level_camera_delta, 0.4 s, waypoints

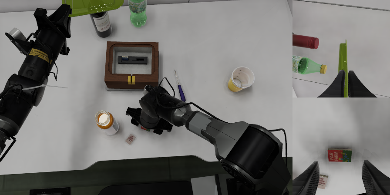R 2 827 127, -10 99 -13, 93 5 -38, 51. L -195 538 360, 26 13 96, -8 -99 15, 3. Camera 862, 0 97 26, 100 0 0

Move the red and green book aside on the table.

R494523498497500497495 L500500500500500500497
